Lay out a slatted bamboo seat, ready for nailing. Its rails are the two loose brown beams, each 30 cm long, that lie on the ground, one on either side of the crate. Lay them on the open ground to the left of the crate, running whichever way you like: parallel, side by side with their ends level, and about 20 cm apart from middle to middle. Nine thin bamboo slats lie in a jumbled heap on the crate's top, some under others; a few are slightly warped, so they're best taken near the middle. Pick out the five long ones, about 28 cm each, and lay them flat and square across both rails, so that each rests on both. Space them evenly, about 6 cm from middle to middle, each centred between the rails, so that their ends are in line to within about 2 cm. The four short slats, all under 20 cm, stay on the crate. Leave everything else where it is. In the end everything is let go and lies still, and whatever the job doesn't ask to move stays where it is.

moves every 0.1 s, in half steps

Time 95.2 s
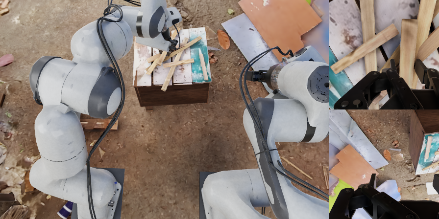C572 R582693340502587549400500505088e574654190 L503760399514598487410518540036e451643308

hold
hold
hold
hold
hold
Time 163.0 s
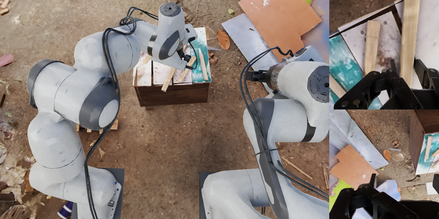C572 R582693340502587549400500505088e574654190 L514762385508600496408509538036e452638302

L493502496
L493502496
L495502497
L497502497
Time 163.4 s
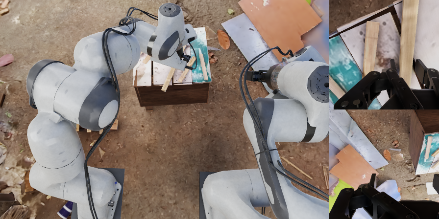C572 R582693340502587549400500505088e574654190 L514762385508600496408509538036e452638301

L497502497
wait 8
L497502497500502500464
L497502497500502500464
L497502497500502500466
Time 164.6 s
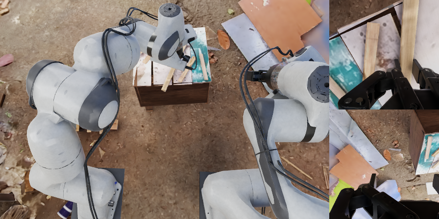C572 R582693340502587549400500505088e574654190 L514762385508600496408509538021e451638301

L498504500500500500476
L500504502500500500482
L500504502500500500482
L500504502500500500482
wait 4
L500504502
L500504502
L500504502
hold
L500504502
L500504502
L500484502
L500464502
L500430502
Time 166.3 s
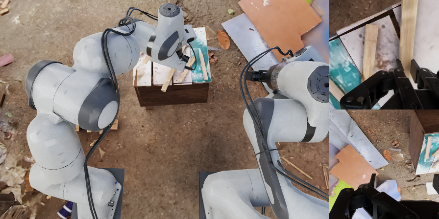C572 R582693340502587549400500505088e574654190 L512762384507600495408508538018e451637300

L503394505
L501362504503498497490
L499342504505494497490
L484354496505490495490
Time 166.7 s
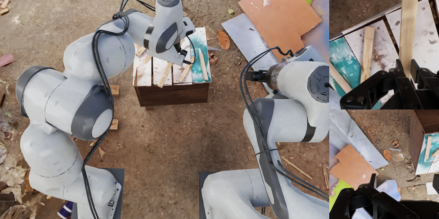C572 R582693340502587549400500505088e574654190 L509748384504600496407506537018e449633294

L473376491505488495490
L468410486504488493490
L469438484503488495490
L485460484502492492490
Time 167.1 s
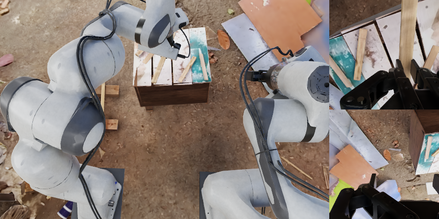C572 R582693340502587549400500505088e574654190 L501737383504600498405504532018e446629286

L503470488502496492490
L518472494502498492490
L525472498502500492490
L526472502502500492490
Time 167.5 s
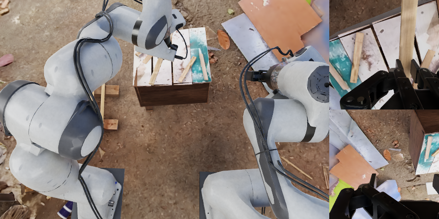C572 R582693340502587549400500505088e574654190 L499737382503600498405504531018e445628284

L526472502502500492490
L524474502502500492490
L522480503501500494490
L515488506
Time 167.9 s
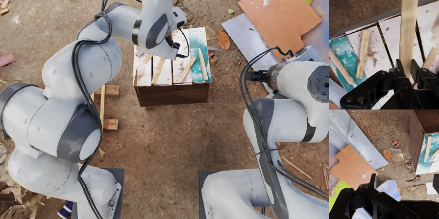C572 R582693340502587549400500505088e574654190 L502734381506600499405507530018e445628282

L507496506
L503502505
L500504502
L500506502
L500506502
L500506502
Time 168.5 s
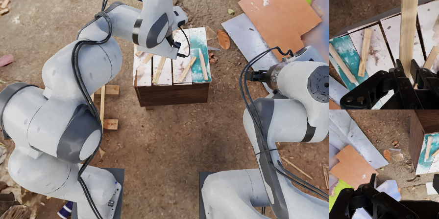C572 R582693340502587549400500505088e574654190 L503733382507600499405507531018e445628282

L499504504
hold
hold
hold
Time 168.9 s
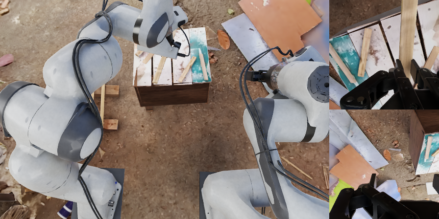C572 R582693340502587549400500505088e574654190 L503734382507600498405507531018e445628283

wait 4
L469510499504494501490
L440522499505488503490
L397540499509478504490
L364552499513470505490
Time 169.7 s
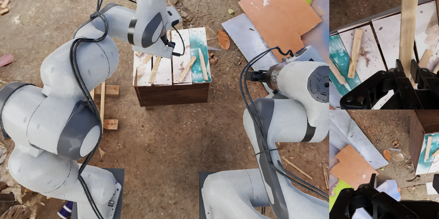C572 R582693340502587549400500505088e574654190 L495737383506600498403507525018e444628283

L340558495517464506490
L327560490520460509490
L324560485520460509490
L327562481520462509490
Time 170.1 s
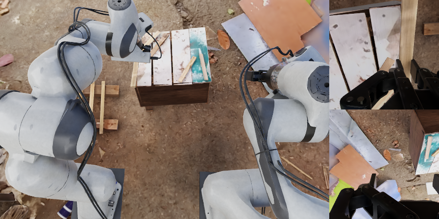C572 R582693340502587549400500505088e574654190 L470747384504600504400503507018e440627281

L335570477516474508490
L339578474513486505490
L356594466509494504490
L367610463509500504490
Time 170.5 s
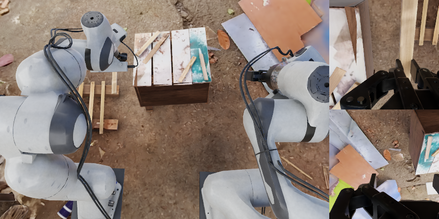C572 R582693340502587549400500505088e574654190 L446759381501600507400501498018e436627282

L396632455508500502490
L420650449506502501490
L453662439506502501490
L477668434
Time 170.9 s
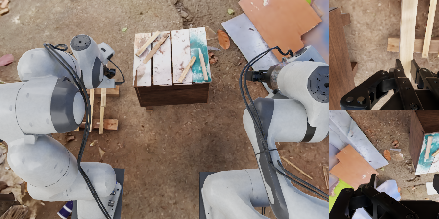C572 R582693340502587549400500505088e574654190 L433781374500600508400500498018e433631292

L494672433
L502672435
L501672445
L501672455
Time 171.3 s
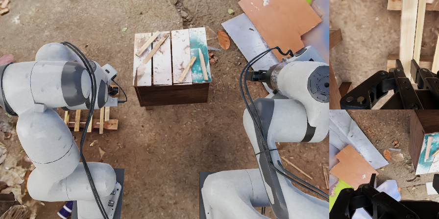C572 R582693340502587549400500505088e574654190 L433806364500600508400501498018e432643310

L501660471
L499650487
L500626502506500501490
L500606510506500501490
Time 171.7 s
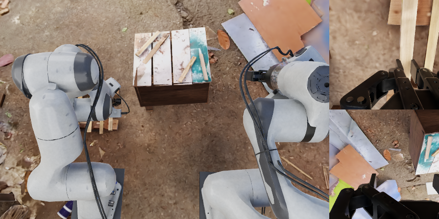C572 R582693340502587549400500505088e574654190 L433827359501600507400501498018e431660326

L499578514508502502490
L500556515508502502490
L499536512508502502490
L500522510508502502490
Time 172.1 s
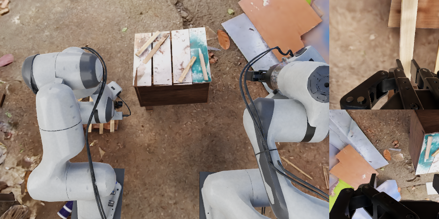C572 R582693340502587549400500505088e574654190 L433837360501600507400501498018e431670331

L500510510508502502490
L500502508508502502490
L500496506506502501490
L500496506506502501490
L500496506506502501490
L500496506506502501490
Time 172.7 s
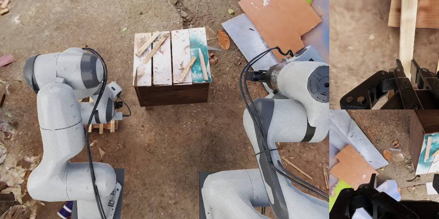C572 R582693340502587549400500505088e574654190 L433838360501600508400501498018e431672332

L500496506506502501490
hold
hold
hold
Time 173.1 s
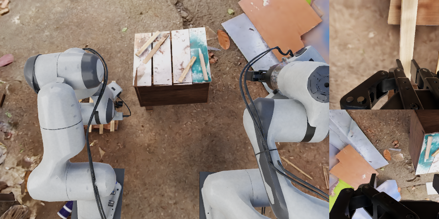C572 R582693340502587549400500505088e574654190 L433837361500599510400501499018e431672332

hold
L500498498500500500518
L501500496500500500518
L501500496500498500518
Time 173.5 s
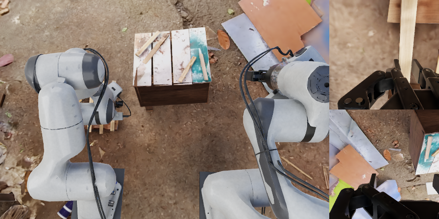C572 R582693340502587549400500505088e574654190 L433837362500599511400500499030e432672332

L501500494498498500511
L501500494
L501498494
L501498496
L501498496
hold
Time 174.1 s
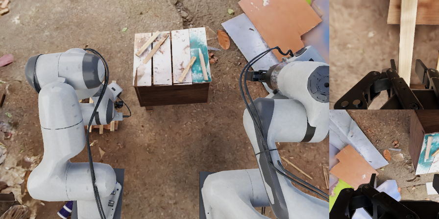C572 R582693340502587549400500505088e574654190 L433837361500599511400500499036e432672333

hold
hold
hold
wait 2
L500476498
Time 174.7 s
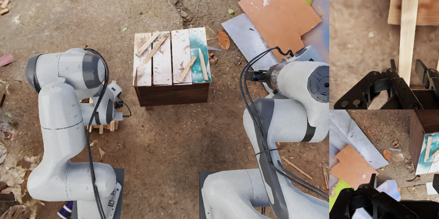C572 R582693340502587549400500505088e574654190 L433837361500599511400500498036e432671332

L500454500
L500418500
L502388500
L502356500496500499540
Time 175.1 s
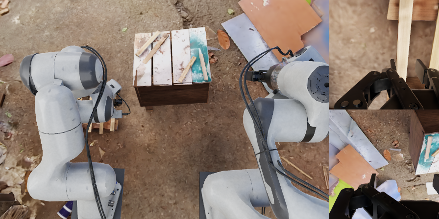C572 R582693340502587549400500505088e574654190 L432829362500599510400500498037e432663328

L502332500494502500540
L501320502490502500540
L503316505490500500540
L502328507490500500530
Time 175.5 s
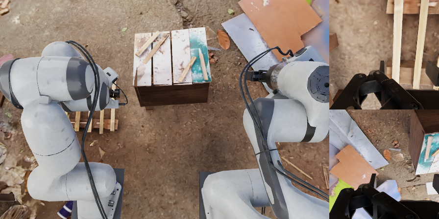C572 R582693340502587549400500505088e574654190 L432806364500600505400500498071e433644312

L502342509492500500522
L502366507494500500512
L502386507494502499500
L502412507
